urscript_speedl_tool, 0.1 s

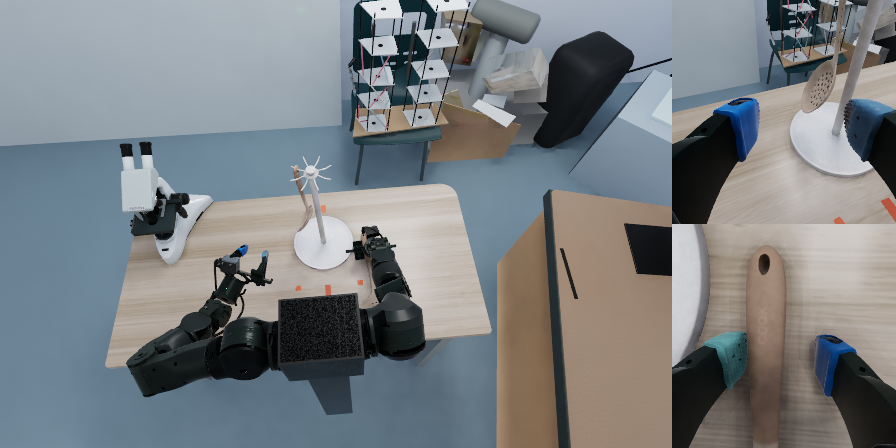R 84 1207 580, -6 88 46, 99 0 12, 45. L -245 950 447, 33 17 93, 94 -4 -33, 54. Camera 1219, -2 87 49, 100 2 0

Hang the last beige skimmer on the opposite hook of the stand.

speedl(in_tool([-0.002, -0.004, 0.000, 0.01, 0.02, 0.01]), a=5) # right
rq_move(255) # right
speedl(in_tool([0.000, 0.000, 0.000, 0.00, 0.00, 0.00]), a=5) # left
rq_move(104) # left
